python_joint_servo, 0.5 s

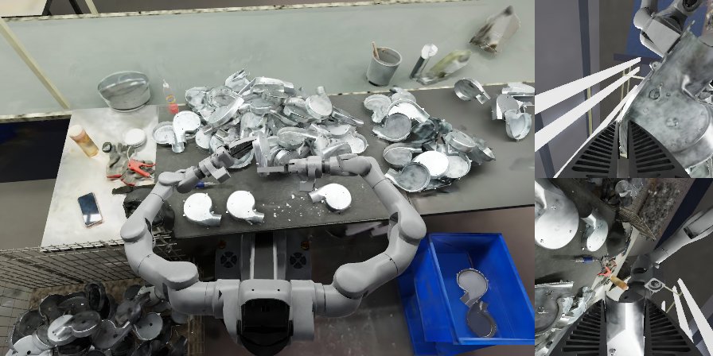R joints -12 -62 -76 -92 -62 51 -30, 518 16 299, 8 96 -27, -49 27 83, 58. L joints 32 56 71 -72 23 -53 36, 615 57 362, 41 -85 33, -4 -37 -93, 12. Camera -107 13 1402, 47 -1 -88, 2 -100 2
right.servo_j([-0.204, -1.088, -1.333, -1.604, -1.089, 0.894, -0.522])
right.gripper.move(0.058)
left.servo_j([0.551, 0.973, 1.247, -1.261, 0.395, -0.927, 0.627])
left.gripper.move(0.012)

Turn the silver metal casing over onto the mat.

right.servo_j([-0.208, -1.091, -1.333, -1.610, -1.089, 0.890, -0.522])
right.gripper.move(0.018)
left.gripper.move(0.030)
